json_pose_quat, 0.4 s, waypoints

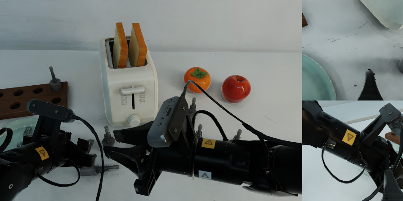R 272 75 176, 32 93 -19, 94 -34 -8, 29. L 355 171 75, 74 -26 -62, -33 -94 0, 48. Camera 19 29 507, 73 -2 -68, -1 -100 2
{"right": {"position": [0.272, 0.075, 0.176], "rotation": [0.390, -0.645, -0.423, -0.502], "gripper": 0.029}, "left": {"position": [0.355, 0.171, 0.075], "rotation": [0.074, 0.886, -0.150, 0.432], "gripper": 0.048}}

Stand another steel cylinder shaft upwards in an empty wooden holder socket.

{"right": {"position": [0.268, 0.070, 0.177], "rotation": [0.381, -0.636, -0.432, -0.514], "gripper": 0.030}, "left": {"position": [0.345, 0.144, 0.077], "rotation": [0.096, 0.867, -0.184, 0.453]}}
